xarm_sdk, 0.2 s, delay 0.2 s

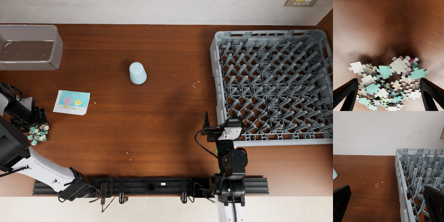R 246 -240 176, 99 5 -9, 5 -100 -2, 94. L 238 480 22, -16 1 -99, 38 -92 -8, 79. Camera 32 -45 885, 30 -1 -95, 0 -100 1
right.set_servo_cartesian([246.4, -240.1, 175.7, -170.2, -84.8, -7.0])
right.set_gripper_position(850)
left.set_servo_cartesian([238.0, 479.7, 21.9, -175.6, 8.4, 22.8])
left.set_gripper_position(717)

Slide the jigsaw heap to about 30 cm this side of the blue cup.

right.set_servo_cartesian([246.4, -240.1, 175.8, -170.1, -84.8, -7.1])
left.set_servo_cartesian([220.7, 429.5, 28.8, -177.0, 6.3, 35.1])
left.set_gripper_position(697)
